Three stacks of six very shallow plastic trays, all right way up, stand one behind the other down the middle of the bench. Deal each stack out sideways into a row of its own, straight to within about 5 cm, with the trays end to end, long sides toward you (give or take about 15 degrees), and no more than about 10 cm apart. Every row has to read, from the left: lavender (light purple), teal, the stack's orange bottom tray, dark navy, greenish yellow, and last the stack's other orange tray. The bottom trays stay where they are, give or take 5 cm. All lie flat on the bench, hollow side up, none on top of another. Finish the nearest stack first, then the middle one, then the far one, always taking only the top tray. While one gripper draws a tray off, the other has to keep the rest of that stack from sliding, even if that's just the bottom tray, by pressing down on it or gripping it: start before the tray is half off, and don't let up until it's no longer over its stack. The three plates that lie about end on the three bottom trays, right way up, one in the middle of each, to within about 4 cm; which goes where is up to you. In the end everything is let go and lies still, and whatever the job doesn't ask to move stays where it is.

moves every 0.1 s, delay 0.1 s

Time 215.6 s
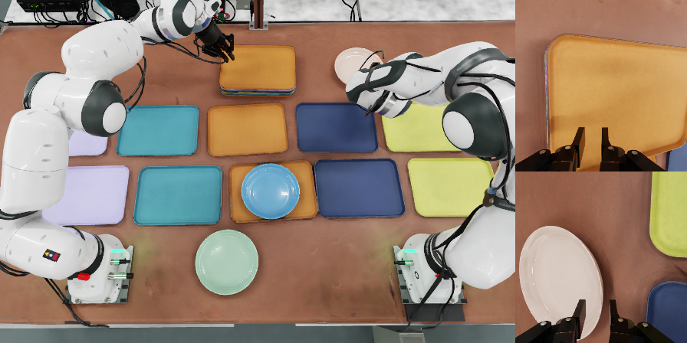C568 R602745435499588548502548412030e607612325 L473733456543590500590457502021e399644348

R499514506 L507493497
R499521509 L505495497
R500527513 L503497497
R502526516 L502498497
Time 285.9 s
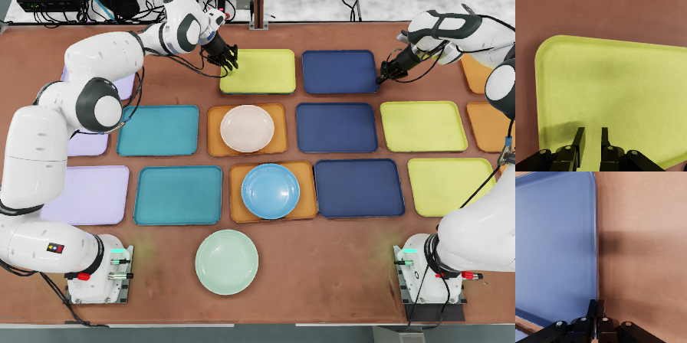C568 R618755446456590499590544500004e644630347 L476745458545589503590455500021e394654354

R497502502500499500514 L495475489497499501500
R497501502500499500512 L495486489496498501500
R497501502500499500512 L495491489496498501500
R498501502 L495491489496498501500
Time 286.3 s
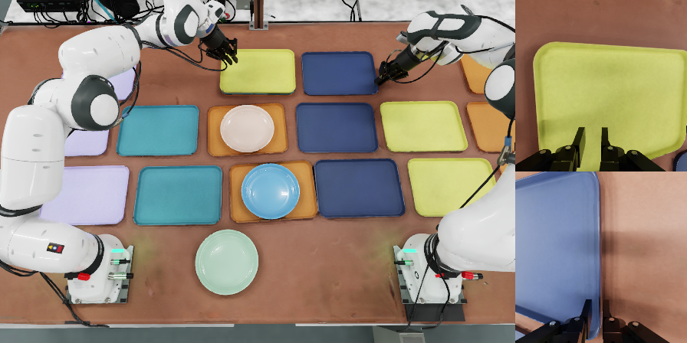C568 R617756446456590499590544501017e644630347 L476739458544590502590456499021e394651353

R499501502 L495490490497498501500
R499502502 L495490490497497501500
R500502501 L495490491497498501500
R500503500 L495492491
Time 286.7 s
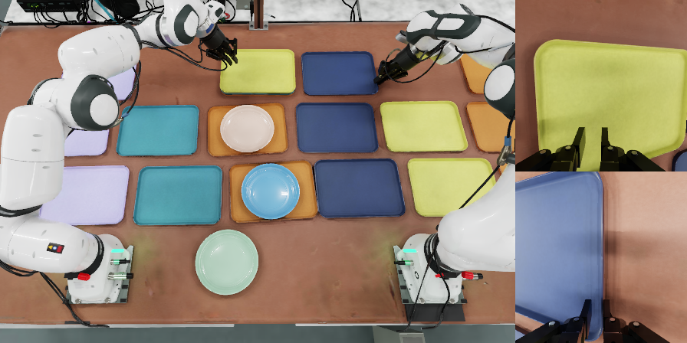C568 R617755447456590500590544501016e644630347 L476738457544590502590456501021e393650353

R501502500 L495495493
L497498495
L499501498
R501500499 L501503499
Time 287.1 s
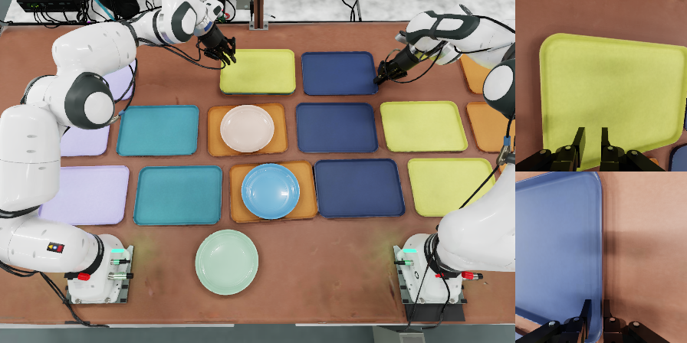C568 R617756447456590499590544501016e644631347 L474736456543590500590457502021e393647352

L502503501
R501500498 L502502502
R501500498 L502500504
R504492498 L502500504
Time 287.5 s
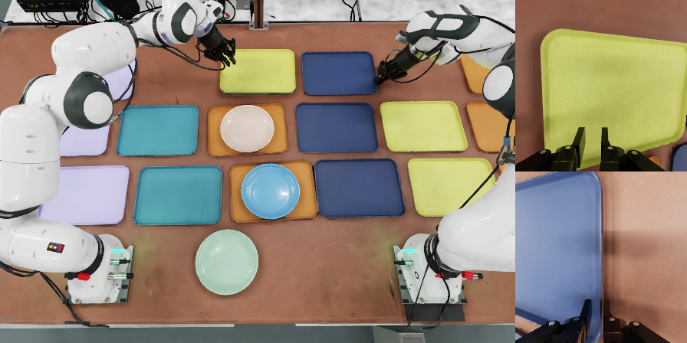C568 R617756447456590499590544501016e644631347 L474737455543590500590457502021e392646352

R508485498 L502500504
R513476499500500500505 L502500504
R517468498500500500505 L502500504
R506471494502497498505 L502500504
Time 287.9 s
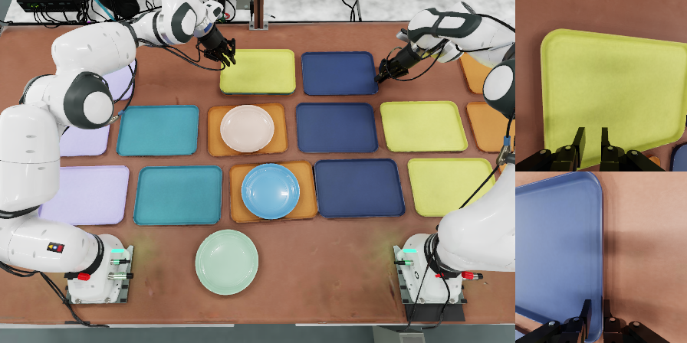C568 R618754448456590499590544501019e644631347 L474737455543590500590457502021e392646352

R494477490503493496500 L502500504
R467485484507485492500 L502500503
R443491478510477488500 L502501502
R422494475514471484500 L502502502
